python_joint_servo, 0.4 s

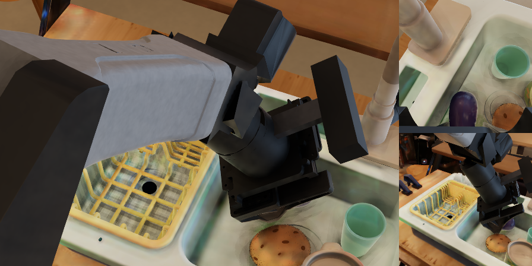R joints -9 100 58 -25 25 51, 350 -95 43, 30 -47 -83, -89 -44 -8, 49. Camera 10 -154 618, 55 22 -81, 37 -93 0
arm.servo_j([-0.155, 1.739, 1.015, -0.429, 0.429, 0.889])
arm.gripper.move(0.049)

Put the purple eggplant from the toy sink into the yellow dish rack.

arm.servo_j([-0.156, 1.741, 1.020, -0.413, 0.412, 0.876])
arm.gripper.move(0.050)
